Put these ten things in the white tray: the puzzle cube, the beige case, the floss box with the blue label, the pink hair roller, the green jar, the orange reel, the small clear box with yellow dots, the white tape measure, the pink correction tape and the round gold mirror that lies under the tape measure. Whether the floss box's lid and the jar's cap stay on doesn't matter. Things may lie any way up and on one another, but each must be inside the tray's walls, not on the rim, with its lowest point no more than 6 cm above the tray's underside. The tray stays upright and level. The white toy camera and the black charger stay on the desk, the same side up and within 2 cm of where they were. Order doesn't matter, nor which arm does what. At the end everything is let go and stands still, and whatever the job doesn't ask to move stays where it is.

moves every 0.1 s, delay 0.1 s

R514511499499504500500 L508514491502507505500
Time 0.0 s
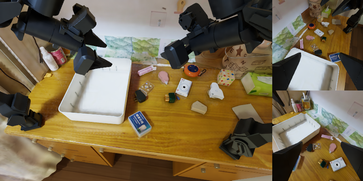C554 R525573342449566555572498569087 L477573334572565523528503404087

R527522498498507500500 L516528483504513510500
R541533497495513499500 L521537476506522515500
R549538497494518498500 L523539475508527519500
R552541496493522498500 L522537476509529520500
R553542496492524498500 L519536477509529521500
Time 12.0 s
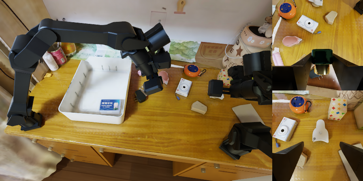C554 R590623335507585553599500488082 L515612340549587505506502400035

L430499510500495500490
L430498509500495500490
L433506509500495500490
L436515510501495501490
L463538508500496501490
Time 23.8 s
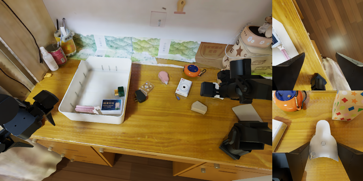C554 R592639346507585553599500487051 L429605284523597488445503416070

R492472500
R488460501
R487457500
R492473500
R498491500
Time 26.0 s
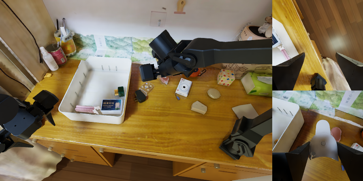C554 R514613355477581555594504534051 L430605284523597488445503416070

R430488508502484502490
R429487508502484502490
R431487508503485501490
R431489509503486501490
R431491509502487501490
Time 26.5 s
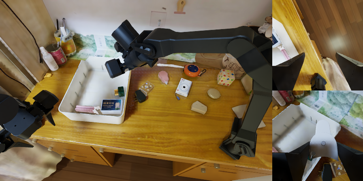C554 R482609360462578550583505556051 L430605284523597488445503416070

R437510512502487502490
R444528515502488502490
R461547517501493500490
R474556517
R483550515
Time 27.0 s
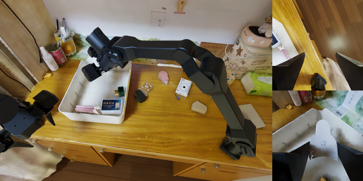C554 R455625367452577543571504570051 L430605284523597488445503416070

R486543513
R490530509
R492521507
R496510504500500501519
R499504501500500501519
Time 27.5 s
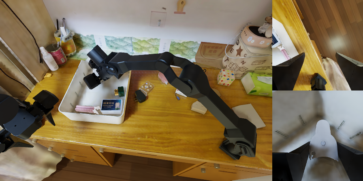C554 R451640371453577543571505570051 L430605284523597488445503416070

R500501500500500500518
hold
hold
hold
hold
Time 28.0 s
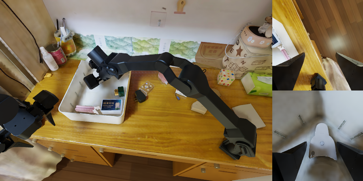C554 R451640371452576543571505570068 L430605284523597488445503416070

R505483495
R510466491
R516449486
R520441484
R535450482499502499500
R547460481499503498500
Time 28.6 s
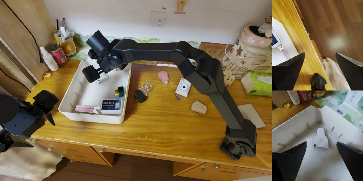C554 R459617365452577543571505570068 L430605284523597488445503416070

R559484484498504498500
R565501487498505498500
R567510488498505498505
R567512488498505497505
R566510488498505497505
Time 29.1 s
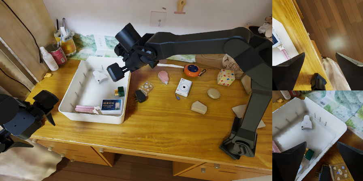C554 R491614358459580545578504563073 L430605284523597488445503416070

R567510488497505497500
R567510488497506497500
R567511488498506497500
R567511488498506498505
R567511488498505497505
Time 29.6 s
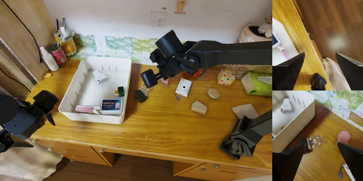C554 R525618352467583545584503554075 L430605284523597488445503416070

R566510488498505497500
R567510489498506497500
R567510488497506497500
R568509488497505497500
R568509488498505497500
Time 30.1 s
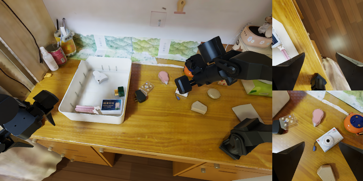C554 R559622346475586544589502546077 L430605284523597488445503416070

R568509488499504498504
R567509488499504498505
R564508488499503498505
R551507490
R540505493499501498500
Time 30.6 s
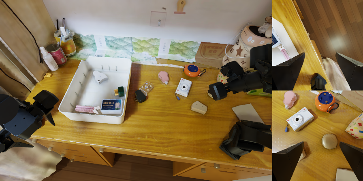C554 R588626340479587544592501540082 L430605284523597488445503416070

R520502497
R506500499
hold
hold
hold
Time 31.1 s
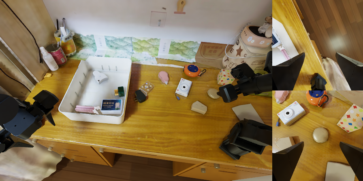C554 R595626339480588544592501539082 L430605284523597488445503416070

hold
R497514507500504500500
R495527514501509500500
R493534517500507501500
R494533518500503501500
R495525514
R497519510
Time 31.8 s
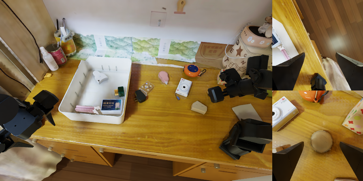C554 R592641346484587546595501532082 L430605284523597488445503416070

R499509505500500500460
R500503502500500500460
R500500500500500500460
R500500500500500500460
R500500500500500500460
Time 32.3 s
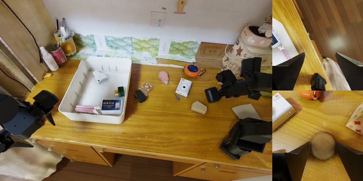C554 R592643347484588546595501532052 L430605284523597488445503416070

R500500500500500500460
R497491500
R494481500
R490468500
R488459500
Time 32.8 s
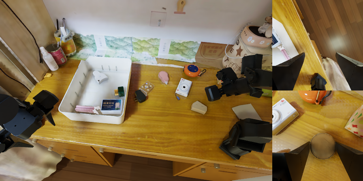C554 R590636347484588545595501532052 L430605284523597488445503416070

R489460500
R490466500
R495482500
R498493500
hold
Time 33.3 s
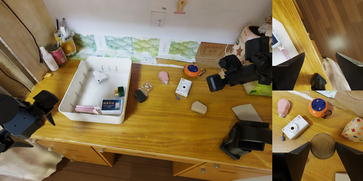C554 R586623348484588545595501532052 L430605284523597488445503416070

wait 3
R484498500501499501490
R468497500501497501490
R449494499501495502490
R439493499502493502490
R431491499503491503490
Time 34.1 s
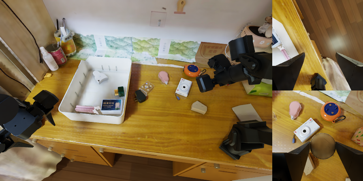C554 R568621347480587546592501539052 L430605284523597488445503416070

R430492499503490503490
R429491499503488503490
R428491499503487504490
R429491499504487504490
R429490499504487504490
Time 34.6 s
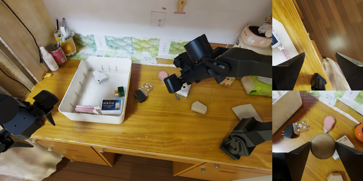C554 R533618347466583545582503557052 L430605284523597488445503416070

R429491499504487503490
R429491499504487503490
R429490499505486504490
R429490499505486504490
R429489498504487503490
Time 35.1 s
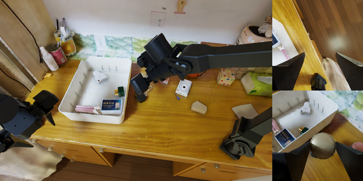C554 R501614347453578541568502573052 L430605284523597488445503416070

R430489498504487503490
R429491499504488503490
R429495499503488503490
R433509504503489503490
R438522510503490503490
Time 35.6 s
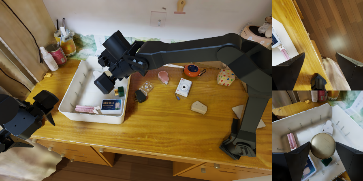C554 R462613347440572534549501587052 L430605284523597488445503416070

R448538515502493502490
R457545517501496501490
R467543516
R473536514
R480525509
